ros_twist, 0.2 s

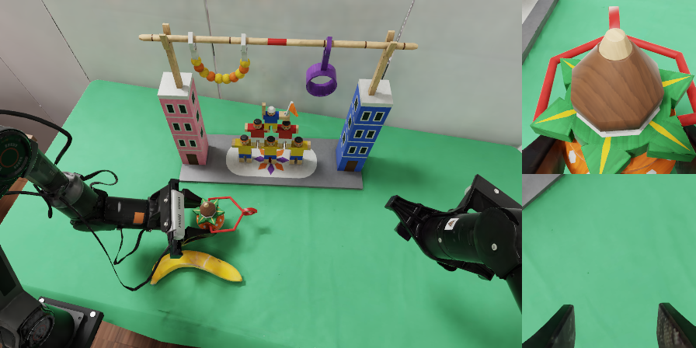R 250 -266 202, 34 9 -94, -39 -89 -23, 45. L 263 101 57, 32 -81 -49, -93 -36 -1, 57. Camera 10 -66 724, 49 11 -86, 21 -98 0

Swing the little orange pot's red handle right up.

right_twist: {linear: {x: 0.019, y: 0.053, z: -0.030}, angular: {x: 0.14, y: 0.21, z: -0.17}}
right_gripper: {position: 0.039}
left_twist: {linear: {x: -0.006, y: -0.079, z: -0.012}, angular: {x: -0.02, y: -0.02, z: -0.04}}
left_gripper: {position: 0.016}
